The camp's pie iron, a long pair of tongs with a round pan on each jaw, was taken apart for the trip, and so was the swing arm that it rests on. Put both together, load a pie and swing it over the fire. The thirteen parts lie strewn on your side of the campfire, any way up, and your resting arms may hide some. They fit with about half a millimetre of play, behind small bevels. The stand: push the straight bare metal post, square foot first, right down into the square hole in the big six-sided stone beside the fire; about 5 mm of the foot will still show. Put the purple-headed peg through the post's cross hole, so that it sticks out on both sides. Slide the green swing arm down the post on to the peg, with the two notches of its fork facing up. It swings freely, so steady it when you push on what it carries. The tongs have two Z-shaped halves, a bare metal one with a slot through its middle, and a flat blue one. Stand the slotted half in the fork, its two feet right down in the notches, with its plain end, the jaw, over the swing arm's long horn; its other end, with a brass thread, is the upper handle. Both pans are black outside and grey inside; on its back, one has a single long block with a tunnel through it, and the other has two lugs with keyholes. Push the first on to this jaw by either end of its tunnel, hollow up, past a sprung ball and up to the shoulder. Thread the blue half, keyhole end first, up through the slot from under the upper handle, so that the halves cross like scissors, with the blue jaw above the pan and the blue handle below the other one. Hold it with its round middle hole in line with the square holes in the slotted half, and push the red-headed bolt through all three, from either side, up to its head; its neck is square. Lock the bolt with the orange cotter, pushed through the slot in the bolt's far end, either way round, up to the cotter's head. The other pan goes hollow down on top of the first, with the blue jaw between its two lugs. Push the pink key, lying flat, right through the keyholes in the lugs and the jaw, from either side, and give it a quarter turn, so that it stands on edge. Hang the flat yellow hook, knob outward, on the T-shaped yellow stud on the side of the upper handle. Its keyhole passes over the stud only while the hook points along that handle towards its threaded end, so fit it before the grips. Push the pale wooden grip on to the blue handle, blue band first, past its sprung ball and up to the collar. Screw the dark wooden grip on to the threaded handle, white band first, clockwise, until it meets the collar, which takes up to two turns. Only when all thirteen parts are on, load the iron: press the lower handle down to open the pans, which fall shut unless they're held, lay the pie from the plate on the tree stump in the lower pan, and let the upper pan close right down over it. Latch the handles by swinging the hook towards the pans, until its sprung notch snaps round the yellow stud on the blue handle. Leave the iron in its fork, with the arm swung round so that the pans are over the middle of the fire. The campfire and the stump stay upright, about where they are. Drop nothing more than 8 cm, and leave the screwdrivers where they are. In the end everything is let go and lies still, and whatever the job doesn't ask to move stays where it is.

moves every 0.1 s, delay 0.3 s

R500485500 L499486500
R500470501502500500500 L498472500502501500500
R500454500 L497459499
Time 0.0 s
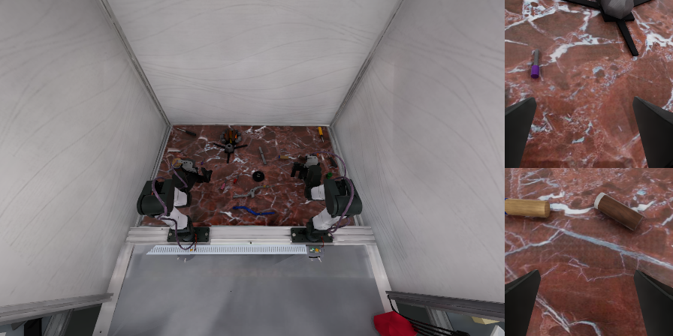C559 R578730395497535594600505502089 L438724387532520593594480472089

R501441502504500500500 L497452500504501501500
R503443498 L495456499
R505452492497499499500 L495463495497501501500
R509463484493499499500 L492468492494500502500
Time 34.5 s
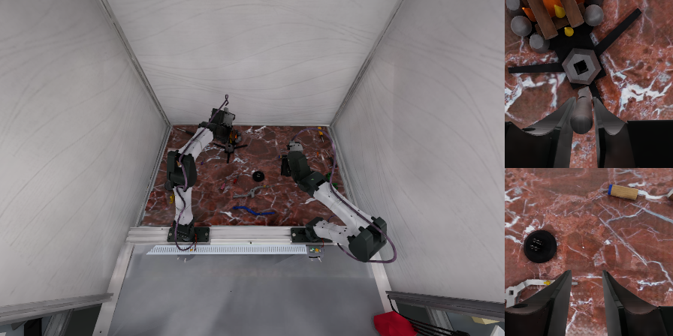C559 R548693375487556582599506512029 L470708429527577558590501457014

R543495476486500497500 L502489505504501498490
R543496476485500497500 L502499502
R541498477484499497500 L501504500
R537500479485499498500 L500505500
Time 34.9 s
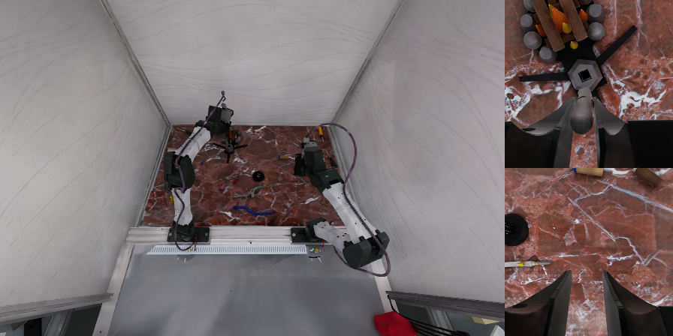C559 R563690371493566575600505505029 L470701431530571564590501457014

R522504483488497499500 L500505500
R516504484490497499500 L500505500
R514501485492497500500 L500505500
R516497488494499500500 L500505500
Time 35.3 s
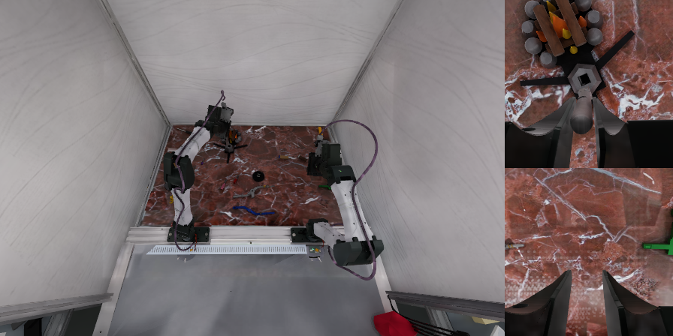C559 R577688367498575566600503500029 L471700431531570564590500456014

R517496490495500500500 L500504500
R510499492496499500500 L500504500
R507499494497499500500 L500504500
R508499495 L500504500
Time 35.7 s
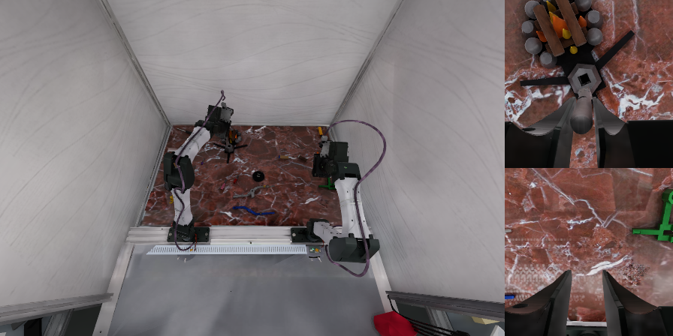C559 R582688364498580560600502500029 L471700431531570564590500456014

R510497496499500499500 L500504500
R511496497499501498500 L500504500
R510496498 L500504500
R508497498 L500504500
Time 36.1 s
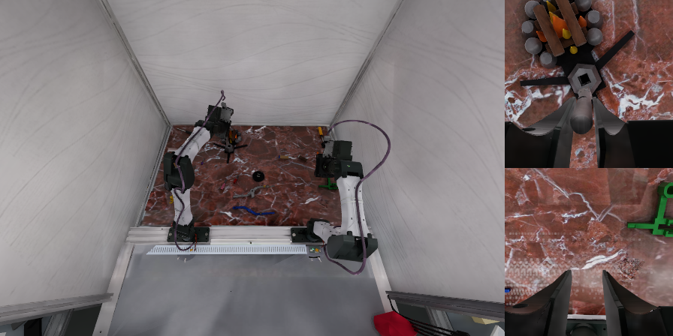C559 R585688362498581558600502501029 L471700431531570564590500456014

R507498498 L500504500
R504498498 L500503500
R502498498 L500503500
R502499498
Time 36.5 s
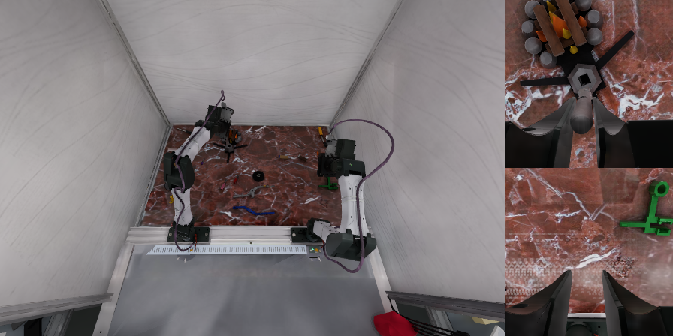C559 R587687362500582557600500500029 L471700431531570564590500456014

R502499498
R502499498 L500498500
R502499498 L500498500
L500498500
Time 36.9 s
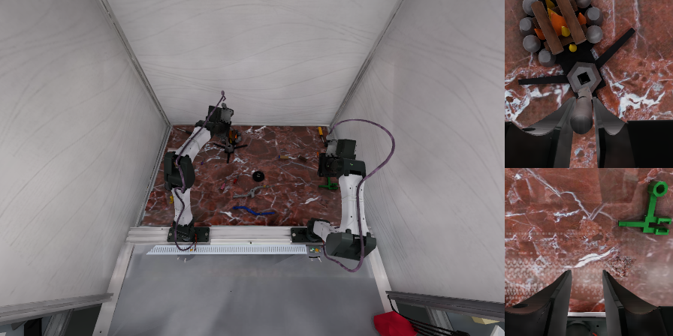C559 R587687362500582557600500501029 L471701431531571564590500456014

L500498500
hold
L500498500
hold
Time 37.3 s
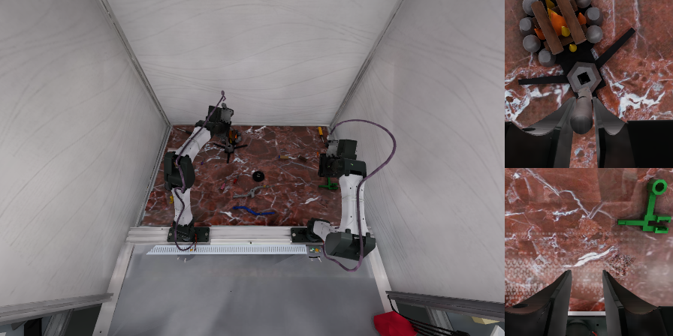C559 R588687362500582557600501500029 L471701431531571564590500456014

hold
hold
hold
hold
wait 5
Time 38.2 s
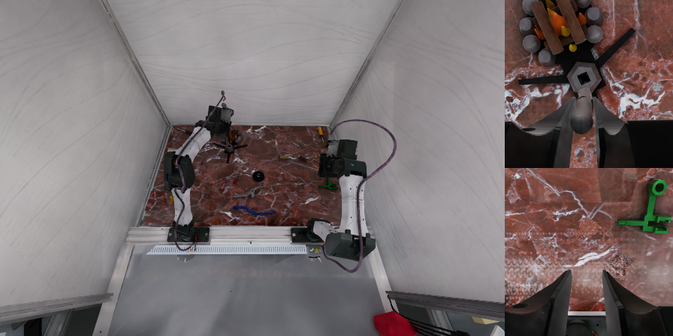C559 R588686362499582557600501500029 L471701431531571564590500456014

hold
L501503503
L501507506500499500490
L501510507500498500490
L501512509
L502515510499498500490
L502516510
L503514511500498499490
L504511511
L504508510
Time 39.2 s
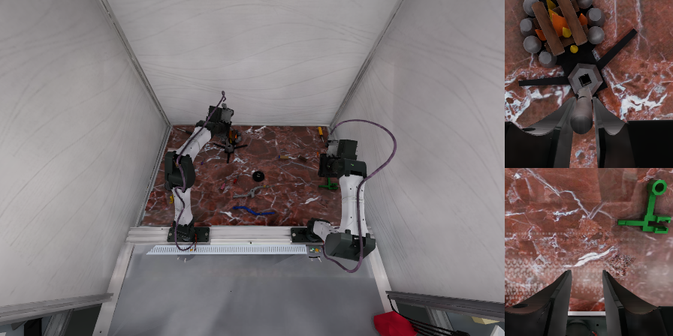C559 R588686362499582557600501500029 L471703432530571564590501456014

L503506509
L503506507
L503506506
L502507505
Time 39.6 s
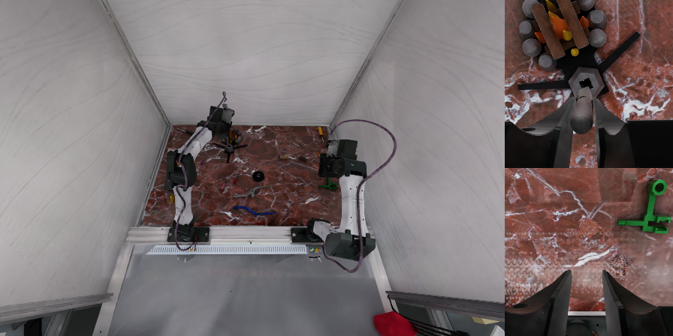C559 R588686362499582557600501500029 L471704434530571564590501457014

L502507505
L502507504
L501505502
hold
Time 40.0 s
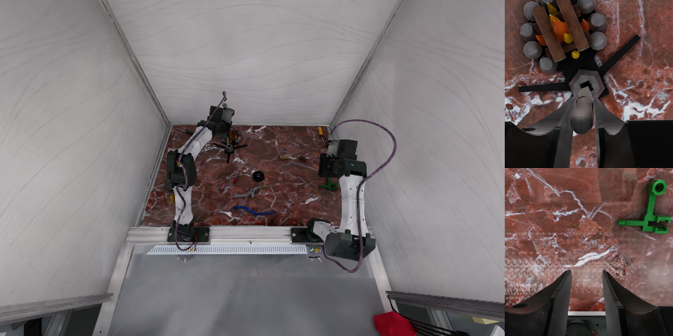C559 R588686362499582557600501500029 L471705435530571564590500457014

L500498501
L500498500
hold
hold
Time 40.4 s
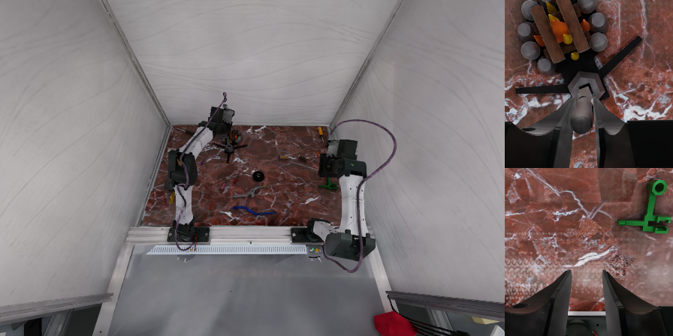C559 R588686362499582557600501500029 L471706435530571564591500458014

L500502499
L500505499
L500508500
L500511499498500501490
L499515498497500501490
L499519497496500501490
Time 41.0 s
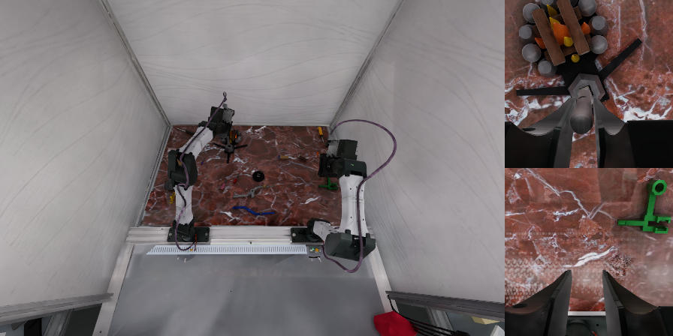C559 R588686362499582557600501500029 L472706436530570565591500458014

L499519497496500501490
L499519495496500501490
L499519492497500501490
L498519491
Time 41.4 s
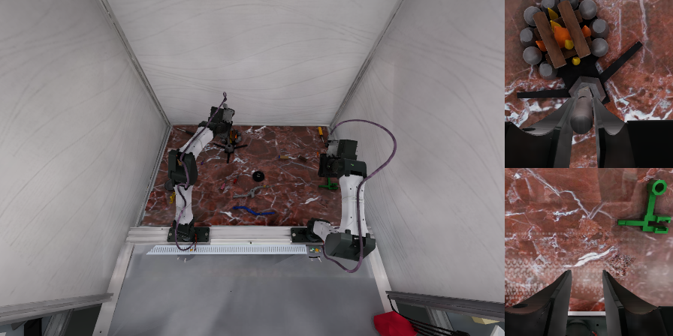C559 R588686362499582557600501500029 L472706437530570565591500458014

L498521490
L497518491
L497519488497500501490
L500500500500500500490
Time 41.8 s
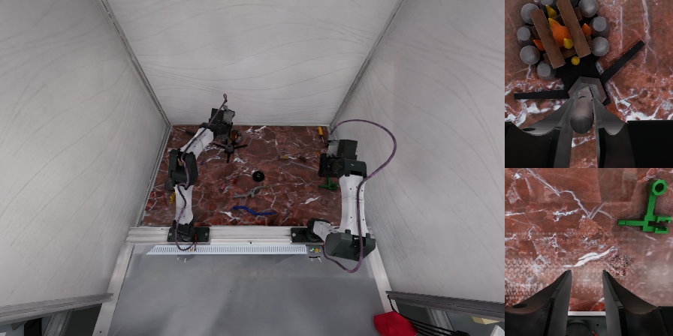C559 R588686362499582557600501500029 L472709437530569566591500458015

L500500500500500500490
hold
L499502499
L500503498
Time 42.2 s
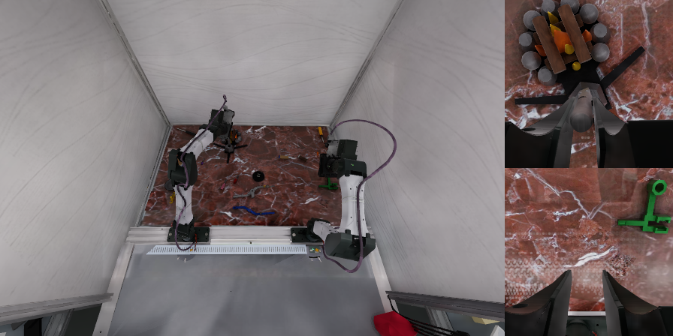C559 R588686362499582557600501500029 L472708438531567568591500459015

L500503498
L499501495497500501490
L497500493495500501490
L497493491496500501490
L497486490
L498490489
L498492489
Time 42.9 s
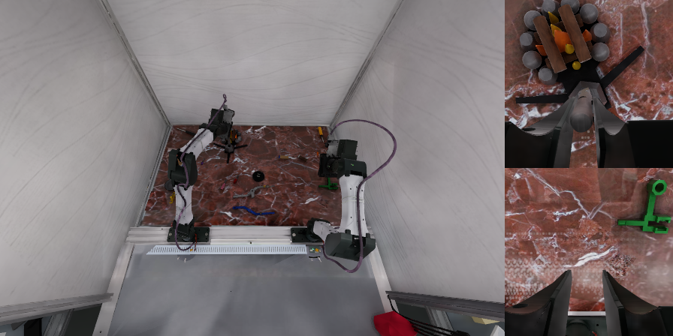C559 R588686362499582557600501500029 L472707438530568567591500459014

L499490492
L499487494
L499487495
L499486496
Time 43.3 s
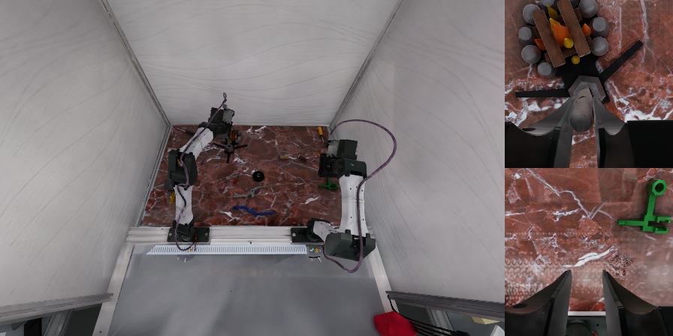C559 R588686362499582557600501500029 L472707436530570565591500459014

L499486497
L499487497
L499487496
L499487496
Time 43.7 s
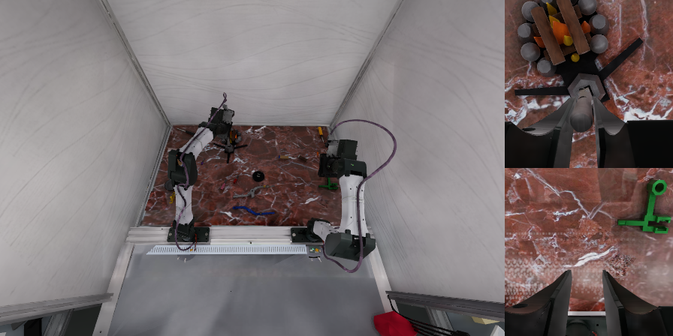C559 R588686362499582557600501500029 L471707436530570565591500459014

L499488497
L499487498
L500487499
L500487499
L500490500
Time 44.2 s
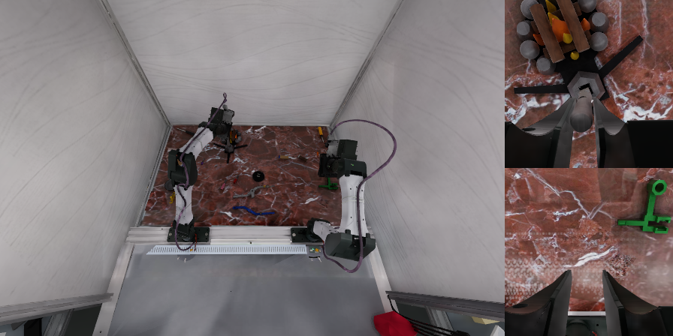C559 R588686362499582557600501500029 L471707435529571564591499459014

L500495501
hold
L501505501
L500507500
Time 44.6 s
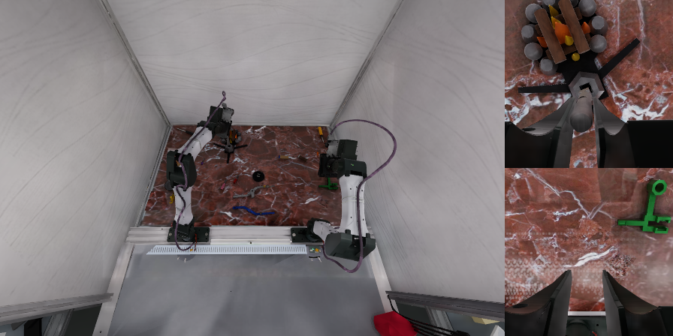C559 R588686362499582557600501500029 L471703435530569566591500459014

L500507500
L500507500
L500506500
L500506500
L500506500
L500506500
L500506500
L500506500
L501505500
L501505500
R489506506503501499500 L500505500
R479513512507502499500 L500505500
R468517518510502500500 L500505500
R462518520511502501500 L500505500
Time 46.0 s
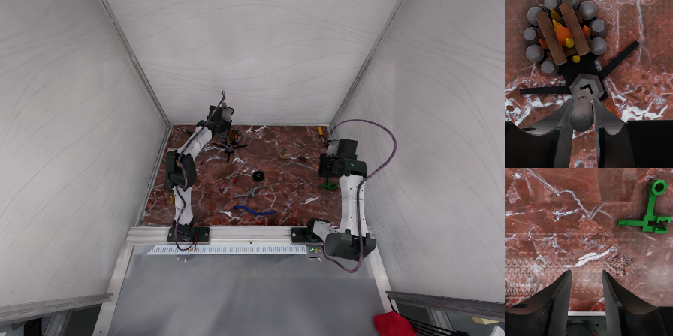C559 R588686362500582557600501500029 L471702435530569566591500459014

R463513524513503501500 L500505500
R464512527514504501500 L500505500
R464514527513505502500 L500504500
R465515526513505502500 L500503500
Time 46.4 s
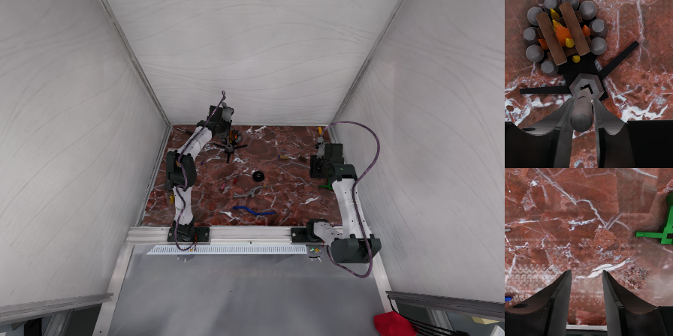C559 R578691365497578562600500504029 L471703435530569566591500459014

R474512523510505502500
R472513523510505501500
R470512523511505501500
R462514523513503502500
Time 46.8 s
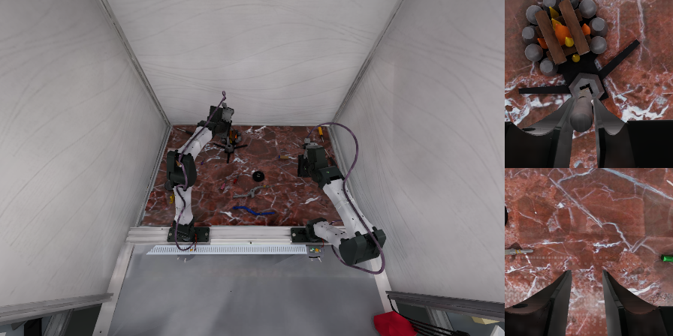C559 R565696371495572569600501506029 L471703435530569566591500459014

R472512517510503502500
R473510519511504502500
R471509520513504502500
R462513521514503502500
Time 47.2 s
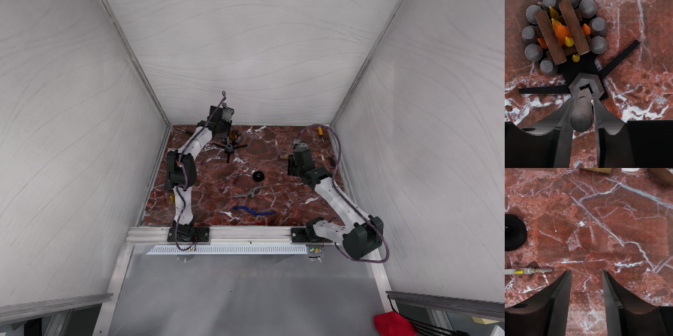C559 R555699376494566575600501507029 L471703435530569566591500459014

R472512516510503501500
R473509517511503502500
R471506519513504502500
R463510520514502502500
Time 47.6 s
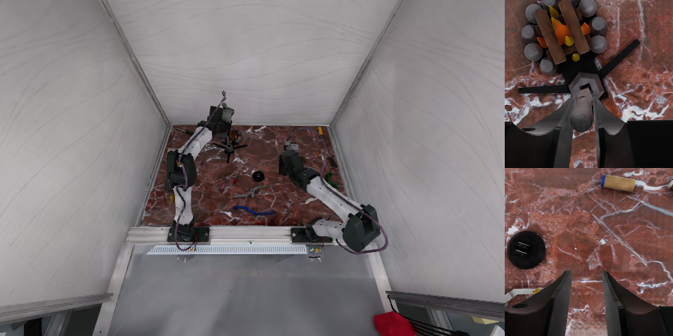C559 R543704381492559580600502508029 L471704435530569565591500459014

R472511514510502502500
R475506514511502502500
R476497516512503503500
R468495518514502503500
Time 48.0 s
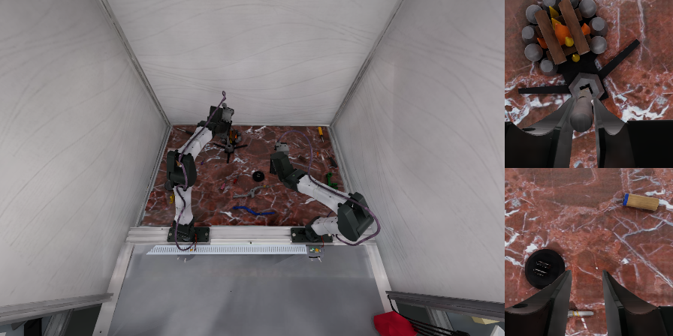C559 R533707386491552585600502510029 L471704435530569566591500459014

R464496519513501502500
R460495521515501503500
R457492524517501504500
R455495523517501504500
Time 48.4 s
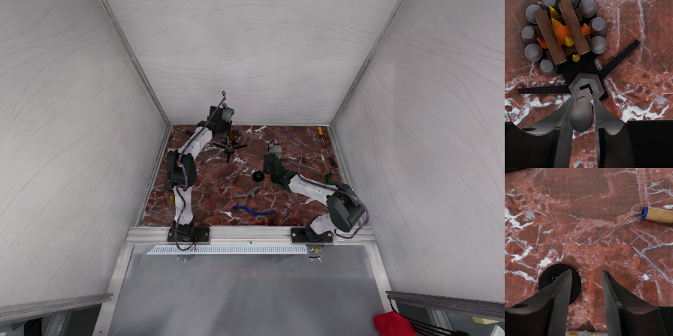C559 R527709389491546588600502510029 L471704435530569566591500459014

R468495516513501503500
R468494516513501504500
R466493517514501504500
R458496519516501504500
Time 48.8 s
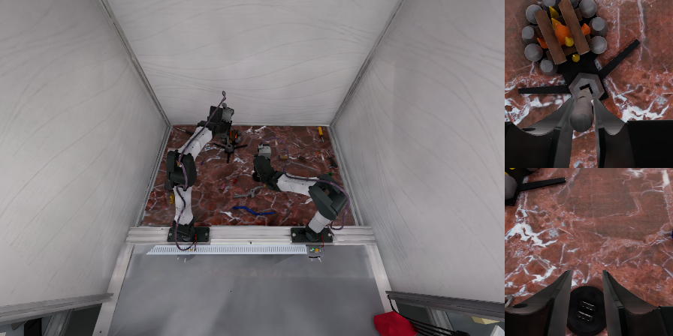C559 R515712395489537592599502511029 L471704435530569566591500459014

R466499512512500502500
R468500511512500502500
R467495514513501503500
R459496518515501504500
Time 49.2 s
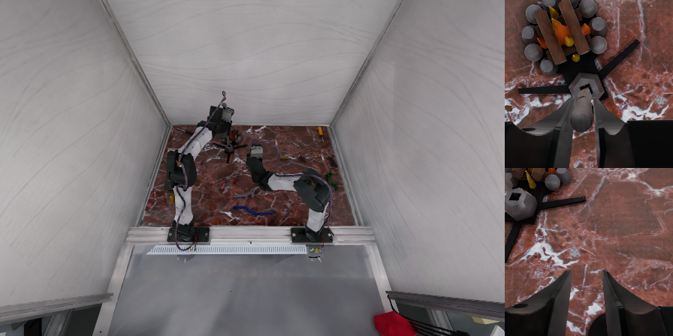C559 R504715400487528595599503513029 L471704435530569566591500459014

R467499511511501503500
R468502508510500502500
R468500509511500502500
R462499512512499503500
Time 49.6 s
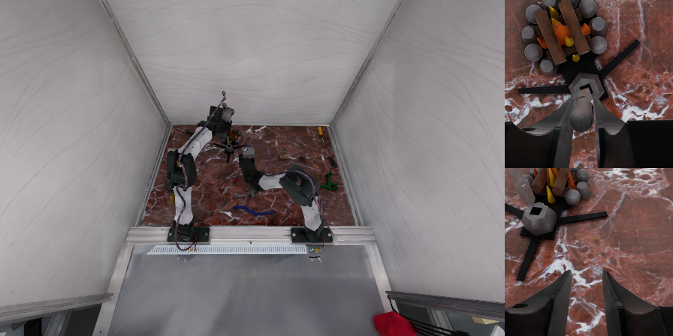C559 R494717405486519597599503514029 L471704435530569566591500459014

R469502506509499502500
R475504503508499501500
R478499503507499501500
R478498504508500502500
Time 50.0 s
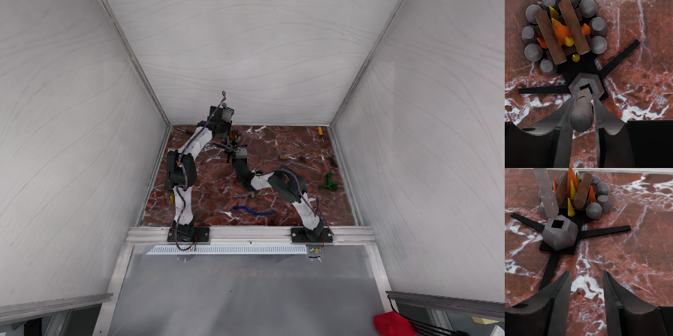C559 R484720410485510598599503515029 L471704435530569566591500459014

R480501502506499501500
R485502498505499501500
R488504497503500499500
R490503498
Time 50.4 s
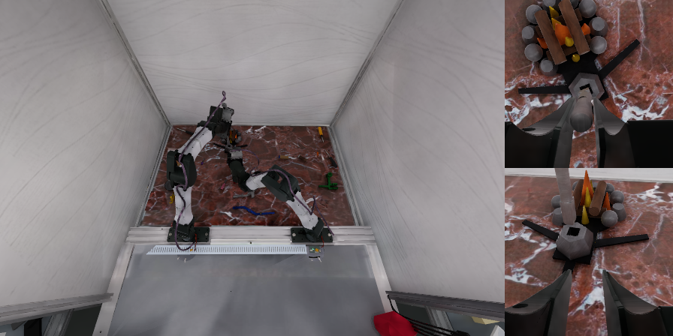C559 R478721413483504599599503516029 L471704435530569566591500459014

R489504499
R489506498502500499500
R490509498502499498500
R491509497502499498500
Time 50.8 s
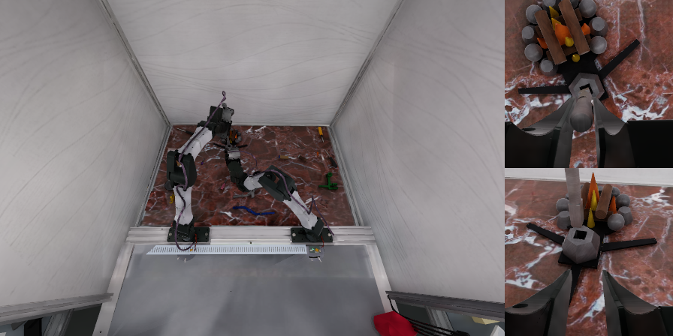C559 R476722414483502599599503516029 L471704435530569566591500459014

R492506495
R493503495
R493500494
R493499494
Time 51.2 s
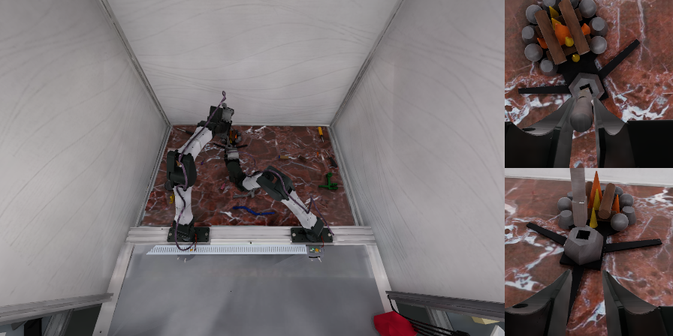C559 R474724415484501599599501516029 L471704435530569566591500459014

R494500494
R494501494
R494501494
R496502496
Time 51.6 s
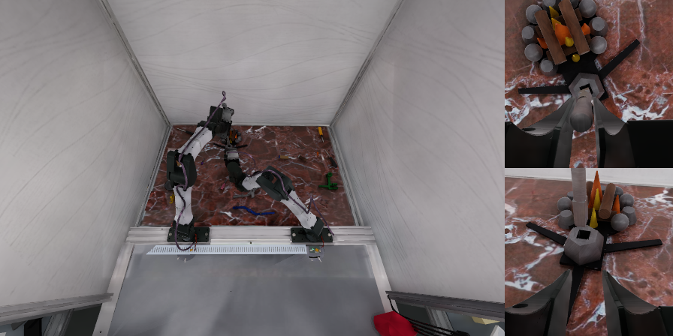C559 R474724415484501599599501516029 L471704435530569566591500459014

R499501499
hold
R503499502
R502499501
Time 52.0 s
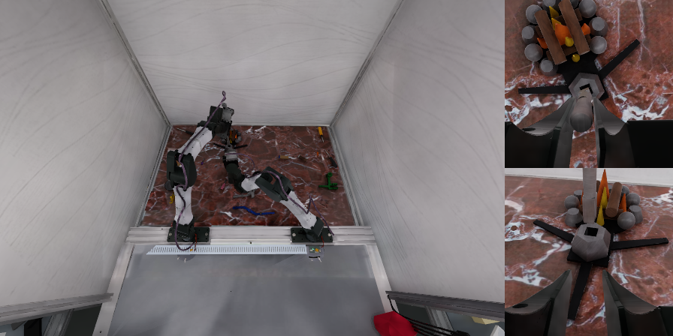C559 R472724413482500598598501518029 L471704435530569566591500459014

R502500501
R502500501
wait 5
L500503500
L500505500
L501508500
L501508501
L502506502501501499490
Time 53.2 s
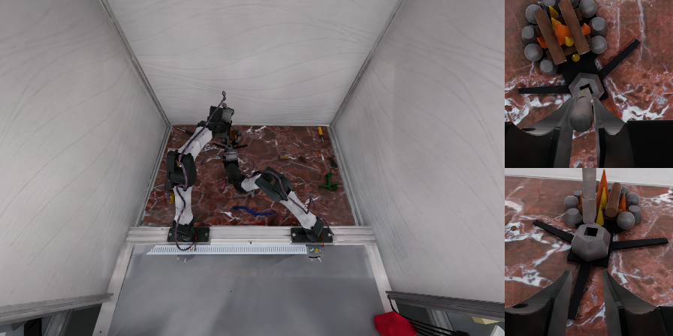C559 R472724413482500598598501518029 L471704435530569565591500459014

L502503502
L501501502
L501500502
L502499502
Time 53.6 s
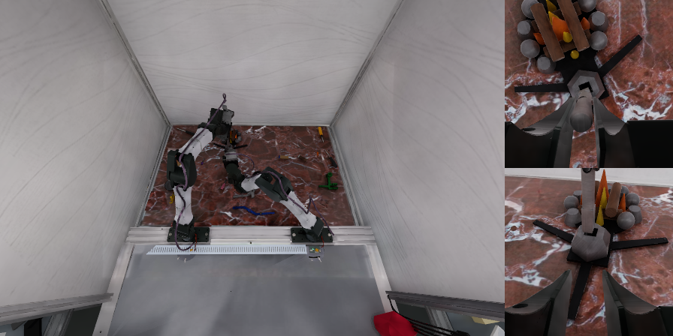C559 R472724413482500598598501518029 L471707434530570565591500459014

L502498501
L502498501
L501498501
L501499501
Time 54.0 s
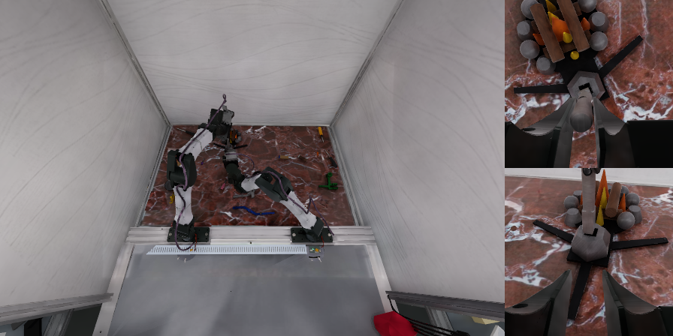C559 R472724413482500598598501518029 L471708435530570565591500459014

hold
hold
hold
hold
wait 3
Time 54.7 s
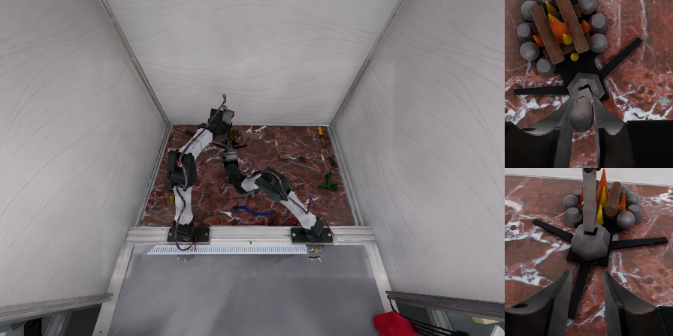C559 R472724413482500598598501518029 L471707435530569565591500459014

L500501500500499501490
L500503501500498502490
L500503501
L498503501
L499502501
L498502501
L497502502
L497502501
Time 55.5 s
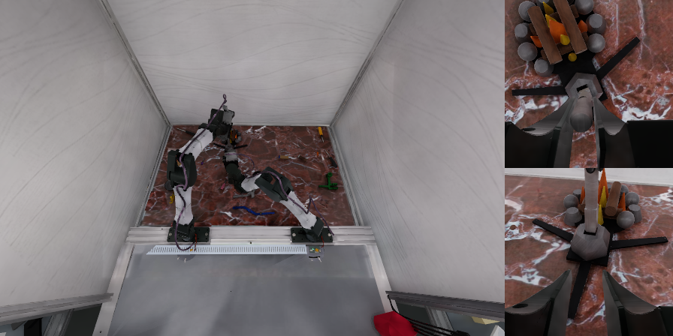C559 R472724413482500598598501518029 L472707435531569565591499458014

L498502501
L499501501
hold
hold
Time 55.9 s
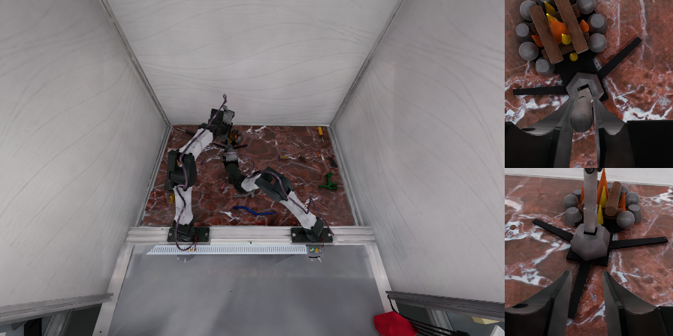C559 R472724413482500598598501518029 L472708435530570565591500459014

hold
hold
hold
L500490501501502498490
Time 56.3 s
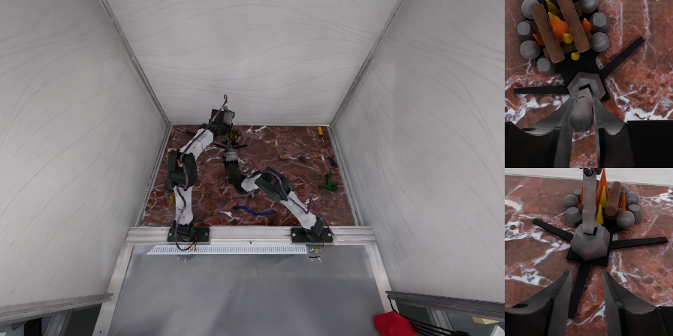C559 R472724413482500598598501518029 L471708435528570566591501459014

L500483502501503497490
L500483502501503497490
L501485501500503498490
L500492499499503498490
L499497496498502499490
L498499496498502499490
